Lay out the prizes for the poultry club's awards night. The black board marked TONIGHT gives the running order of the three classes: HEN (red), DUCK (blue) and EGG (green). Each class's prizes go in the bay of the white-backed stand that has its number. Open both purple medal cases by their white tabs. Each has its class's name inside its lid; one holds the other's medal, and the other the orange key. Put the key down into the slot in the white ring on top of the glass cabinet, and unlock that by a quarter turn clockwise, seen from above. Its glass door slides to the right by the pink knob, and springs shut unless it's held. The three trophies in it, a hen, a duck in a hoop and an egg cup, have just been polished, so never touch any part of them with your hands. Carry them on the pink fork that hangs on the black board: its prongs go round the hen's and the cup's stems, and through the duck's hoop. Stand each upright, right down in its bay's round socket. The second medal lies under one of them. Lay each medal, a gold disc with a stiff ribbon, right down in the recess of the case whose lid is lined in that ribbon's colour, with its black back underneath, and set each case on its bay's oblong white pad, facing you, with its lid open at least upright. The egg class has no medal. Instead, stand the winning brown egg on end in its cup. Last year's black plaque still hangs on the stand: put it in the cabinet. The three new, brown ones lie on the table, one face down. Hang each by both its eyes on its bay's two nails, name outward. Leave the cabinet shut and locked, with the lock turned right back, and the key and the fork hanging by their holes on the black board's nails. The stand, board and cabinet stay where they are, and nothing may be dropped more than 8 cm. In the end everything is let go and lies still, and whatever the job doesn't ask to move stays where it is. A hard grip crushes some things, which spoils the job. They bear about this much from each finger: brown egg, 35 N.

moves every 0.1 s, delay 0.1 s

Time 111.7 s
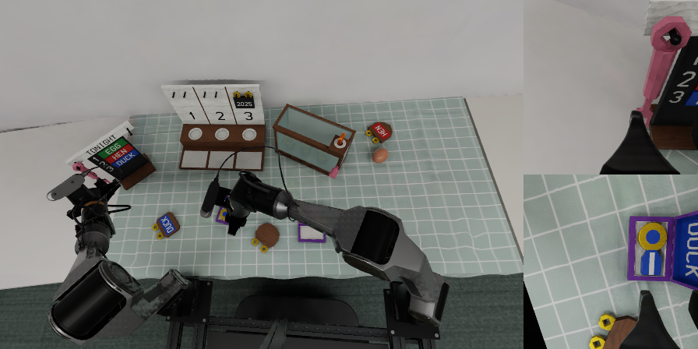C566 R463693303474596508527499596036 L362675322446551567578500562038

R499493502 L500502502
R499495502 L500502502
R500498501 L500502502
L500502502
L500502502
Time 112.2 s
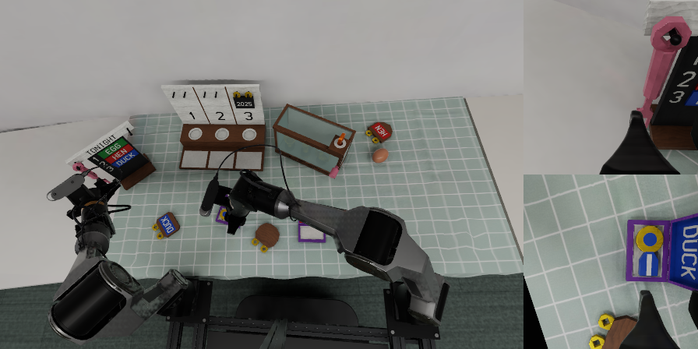C566 R463691303473596509527499596036 L362675322446551567578500562038

L500502502
L500502502
hold
hold
hold
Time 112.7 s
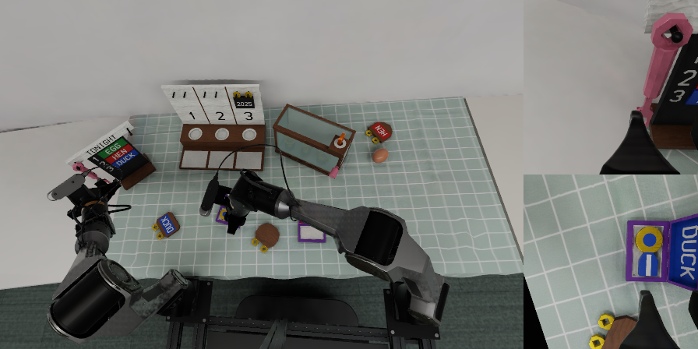C566 R463690304472596509527499596036 L362675322447551567578500562038

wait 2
L495505508
L490509514500499500500
L487510516
L490507512
L492506510
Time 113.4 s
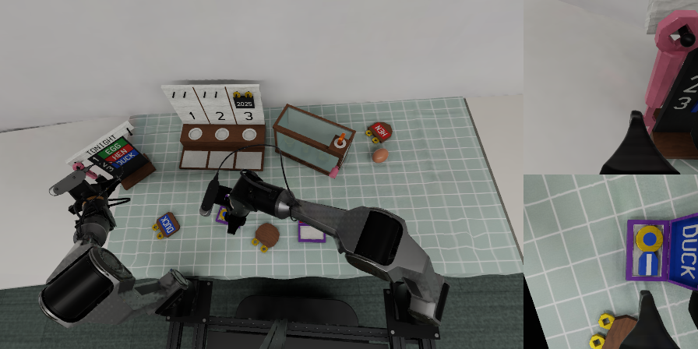C566 R463691303473596509527499596036 L360678326446552567578500563038

L493505509
L494505508
L495504507500499500500
L496504506
L495503505
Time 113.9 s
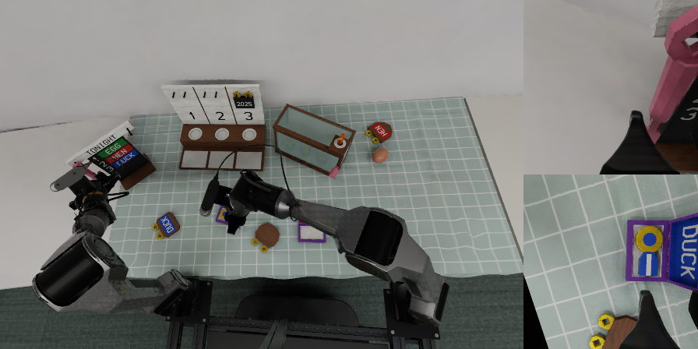C566 R463691303472596509527499596036 L357680330446552567578500563038

L495503505
L496503505
L497502503
L499501502
hold
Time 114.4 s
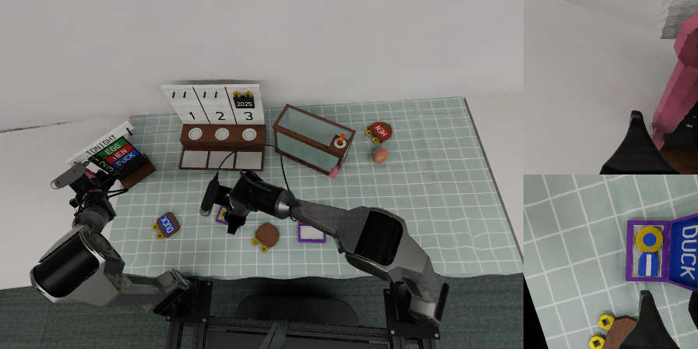C566 R463691304472596509527499596036 L355682332446552566577500564038

hold
hold
L500499500500500500462
L500500500500500500462
L500500500500500500478
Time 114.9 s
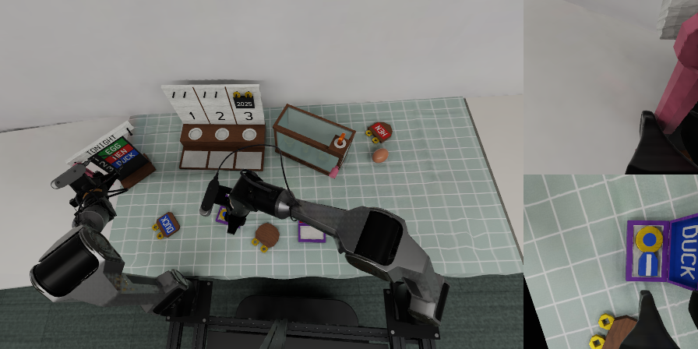C566 R463691304472596509527499596036 L355682332446552566577500564019

L500500500500500500485
L500500500500500500485
L500500500500500500485
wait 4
L500499500
L501498499
L501497499
L501497499
L501496499
L501495498
L502496497
L503496496
L504496495
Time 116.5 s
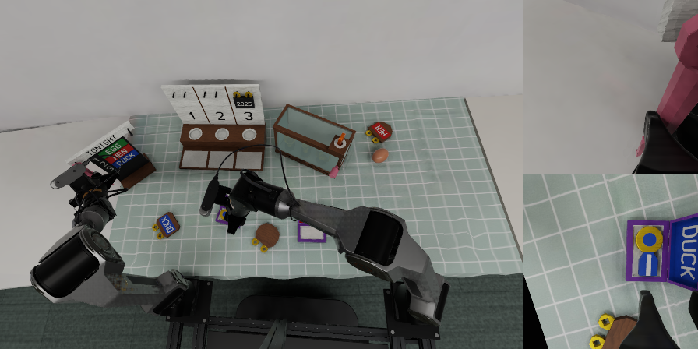C566 R463691304472596509527499596036 L355681332446552566577500564016

L505498493
L506500492
L507501491
L507501491
L506501491
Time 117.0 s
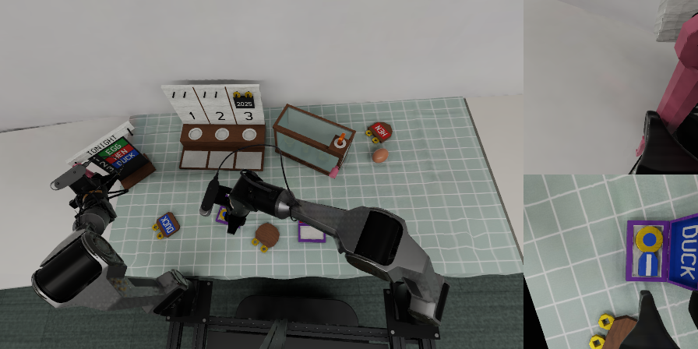C566 R463691304472596509527499596036 L357681331445551566577500563016

L505500493
L503500495
L502499496
L502499496
L501499496
L501500496
L501499496
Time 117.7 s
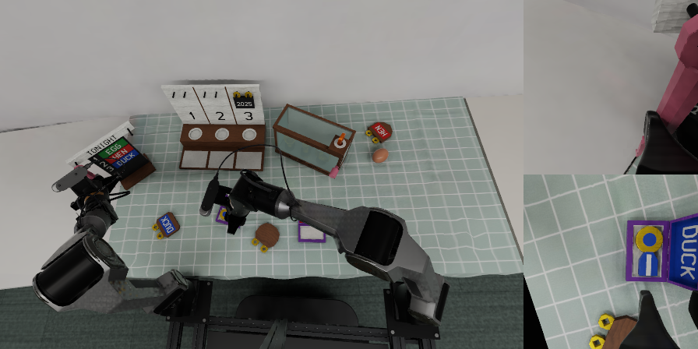C566 R463691304472596509527499596036 L358681330446551566577500563016

L502500496
L501500496
L501499496
L501499497
L501499497
L501499496
R510489524509503504500 L511498488500501500490
R520478549517506507500 L521497479500502500490
R529468564524507510500 L536494494499511505490
R533463568526506511500 L545491513499519509490
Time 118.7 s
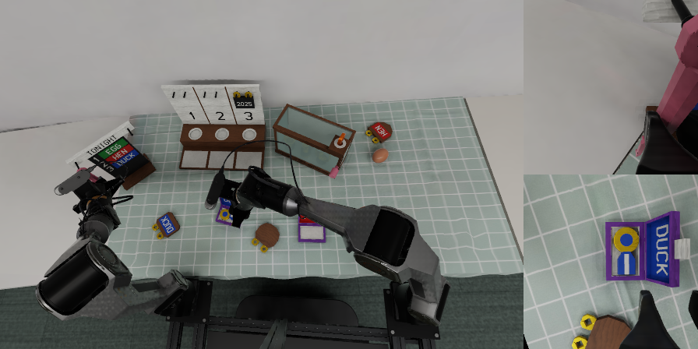C566 R467687312469593520531491595036 L362680327447551568579500561016

R536461560526504510500 L554488529499527513490
R536460554526503509500 L560486535499531515490
R536459545526501509500 L567486534500532516490
R536459538525499508500 L570486531501533516490
R536459529524497508500 L573487525502533516490
